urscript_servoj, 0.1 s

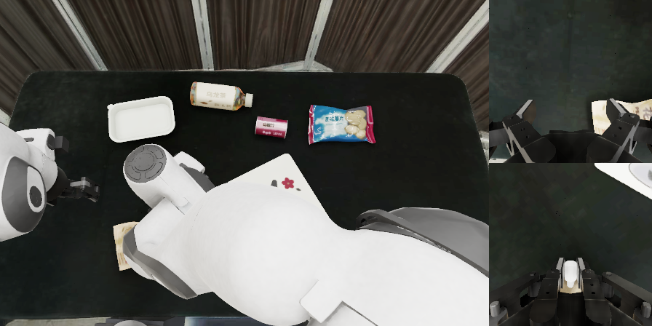R joints 50 19 1 -133 0 152 40, 328 155 71, 0 0 -100, -55 -83 0, 16. L joints 20 -19 2 -164 1 144 -32, 323 382 156, 0 0 -100, 15 -99 0, 85. Camera 149 -7 872, 37 1 -93, 5 -100 1
servoj([0.8777, 0.3241, 0.0102, -2.3266, -0.0030, 2.6508, 0.6924]) # right
rq_move(208) # right
servoj([0.3482, -0.3402, 0.0435, -2.8612, 0.0225, 2.5182, -0.5661]) # left
rq_move(0) # left

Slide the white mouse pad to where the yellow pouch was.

servoj([0.8952, 0.3557, 0.0064, -2.3048, -0.0012, 2.6605, 0.7387]) # right
rq_move(254) # right
servoj([0.3647, -0.3194, 0.0634, -2.8309, 0.0359, 2.5041, -0.5368]) # left
